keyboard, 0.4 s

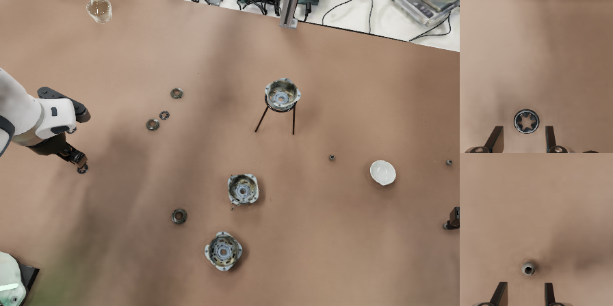R 543 701 111, 0 100 0, 97 0 -24, 33. L -396 701 279, 0 100 0, 89 0 -45, 39. Camera 757, 0 92 39, 100 0 0

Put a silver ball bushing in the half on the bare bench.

R> f16 w3 L> x1
